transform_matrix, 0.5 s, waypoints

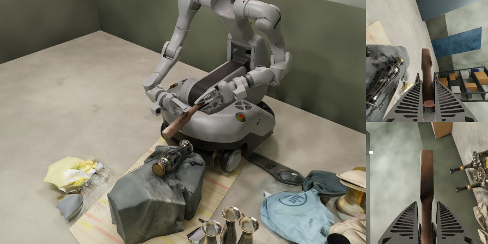R 508 172 542, 34 92 21, -21 29 -93, 47. L 452 200 565, 86 -42 -28, 16 -30 94, 26. Camera 1588 1107 1470, -62 -55 -56, -66 75 0
right matrix: 0.916 -0.206 0.344 0.508 -0.278 0.291 0.915 0.172 -0.289 -0.934 0.209 0.542; gripper: 0.047
left matrix: 0.476 0.159 0.865 0.452 0.858 -0.298 -0.418 0.200 0.191 0.941 -0.279 0.565; gripper: 0.026

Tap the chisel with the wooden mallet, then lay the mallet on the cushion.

right matrix: 0.917 -0.205 0.344 0.511 -0.278 0.290 0.916 0.190 -0.287 -0.935 0.209 0.548; gripper: 0.046
left matrix: 0.476 0.160 0.865 0.451 0.859 -0.298 -0.417 0.200 0.191 0.941 -0.279 0.565; gripper: 0.015
